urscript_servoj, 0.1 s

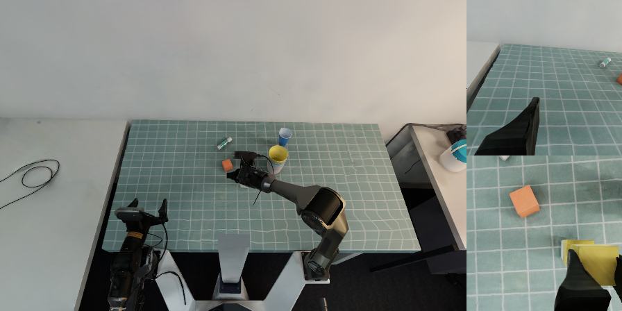R joints 49 101 -66 -29 45 69, 307 -57 92, 41 -3 -91, -4 -100 1, 28. L joints -1 -1 0 -7 22 -1, 174 281 152, 94 -9 -32, -6 -99 11, 100. Camera -143 -9 1022, 51 0 -86, 1 -100 0
servoj([0.8581, 1.7672, -1.1486, -0.5080, 0.7895, 1.2011]) # right
rq_move(185) # right
servoj([-0.0254, -0.0172, -0.0059, -0.1180, 0.3862, -0.0110]) # left
rq_move(0) # left

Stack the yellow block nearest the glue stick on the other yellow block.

servoj([0.8477, 1.7806, -1.1414, -0.5134, 0.7611, 1.2109]) # right
rq_move(212) # right
